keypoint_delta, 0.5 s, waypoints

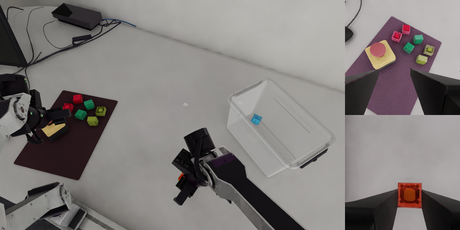R 40 628 196, -27 94 21, 60 -1 80, 30. L -385 576 362, -15 87 48, 96 1 29, 52. Camera 729, 0 83 56, 100 0 0

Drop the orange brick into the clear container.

R603412513544489589521488523 L500500500504500502496500499
